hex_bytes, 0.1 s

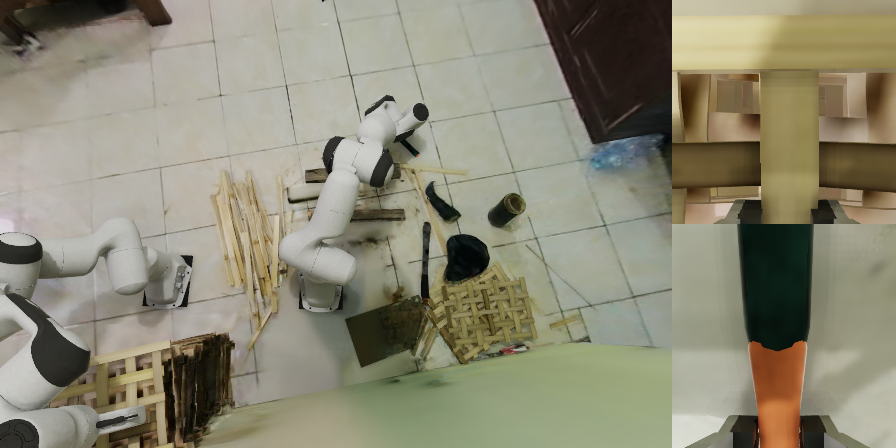R 256 1521 826, -20 95 23, -75 0 -66, 20. L -491 888 -201, -10 99 -13, -97 -12 -22, 21. Camera 1538, 0 97 26, 100 0 0

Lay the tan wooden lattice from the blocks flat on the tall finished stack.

800800800800800800FFF7FB7FB824800800800FFF
